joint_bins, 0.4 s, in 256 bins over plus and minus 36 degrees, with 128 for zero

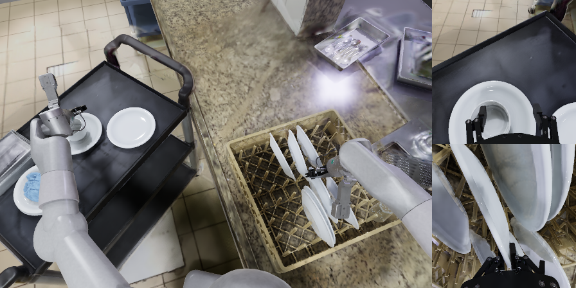R joints 122 37 -130 -83 -27 -58 29, 508 -191 184, 18 13 -97, -29 95 7, 8. L joints -71 55 47 -34 -71 47 13, 582 725 189, 59 44 -68, 60 -80 1, 69. Camera 92 61 1041, 48 10 -87, 21 -98 0

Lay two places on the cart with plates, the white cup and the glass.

125 122 128 136 130 124 127 4 128 128 128 128 128 128 128 254
